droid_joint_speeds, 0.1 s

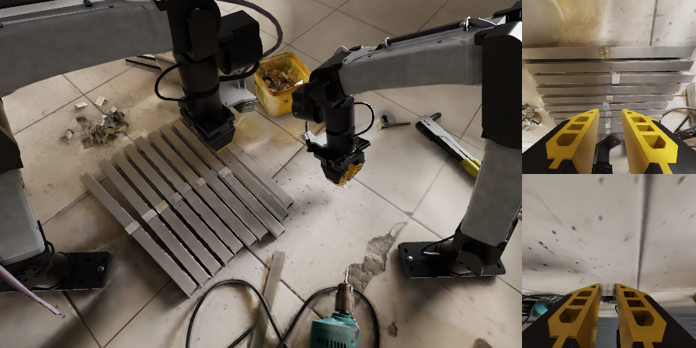R joints 44 118 80 -79 -5 11, 180 -203 38, -39 -24 -89, 52 -85 0, 17. L joints -55 118 111 -85 1 -5, 222 85 142, -3 3 -100, -76 -65 0, 28. Camera -86 0 547, 49 -2 -87, -3 -100 1

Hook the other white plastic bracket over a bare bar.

[0.01, 0.00, -0.02, 0.01, 0.02, 0.02, 1.00, 0.00, 0.00, 0.00, 0.00, 0.00, 0.00, 0.70]
